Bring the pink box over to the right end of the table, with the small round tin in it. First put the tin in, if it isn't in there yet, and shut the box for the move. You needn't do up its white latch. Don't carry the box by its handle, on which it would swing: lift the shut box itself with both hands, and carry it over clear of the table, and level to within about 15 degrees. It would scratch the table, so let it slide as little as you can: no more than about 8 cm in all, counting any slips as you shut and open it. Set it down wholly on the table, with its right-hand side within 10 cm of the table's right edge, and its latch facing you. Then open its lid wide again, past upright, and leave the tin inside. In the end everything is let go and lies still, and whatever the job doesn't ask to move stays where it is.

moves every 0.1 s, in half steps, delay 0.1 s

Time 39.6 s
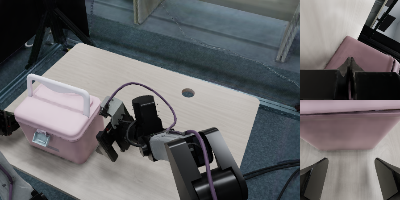C547 R464681380416539537541501591084 L404684404560540569502413549000

R448460502515492528500 L537440492504510499500
R454446493517490532500 L526430496506508499500
R466434487518490538500 L519424495503504495500
R469426487523490545500 L521418493501504492500
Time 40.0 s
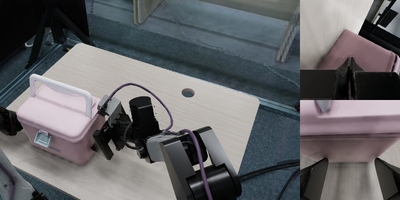C547 R460680382413533538541502591084 L409681403563540567504413548000

R472402490529492554500 L519402493500502490500
R474376490534490559500 L517388495500502490500
R476354488538490561500 L517380495500502490500
R480338487540490560500 L519378493500502488500
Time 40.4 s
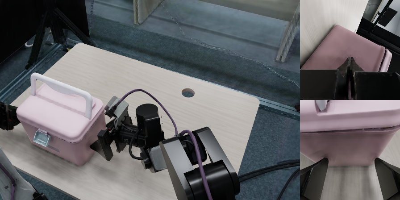C547 R460678382410519540542506591084 L408675403563539567505412547000

R483338484539490554500 L525380492498502488500
R485346484536492549500 L533382489496502486500
R497352484533492539500 L549392488495504485500
R510358488529496530500 L563398488493504483500
